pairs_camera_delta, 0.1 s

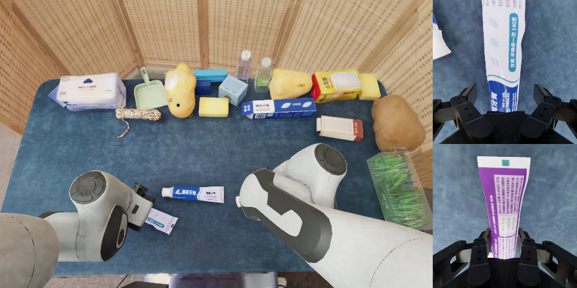R 134 159 755, -25 40 88, 24 91 -35, 34. L -252 211 788, -1 39 92, -39 85 -36, 78. Camera 837, 1 -38 -93

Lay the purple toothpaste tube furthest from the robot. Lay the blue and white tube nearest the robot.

R: rotation rx=+0.0 ry=-0.1 rz=-0.1 grip=-34 | L: position x=+2 y=+1 z=+9 rotation rx=+0.4 ry=+0.0 rz=+0.1 grip=-40
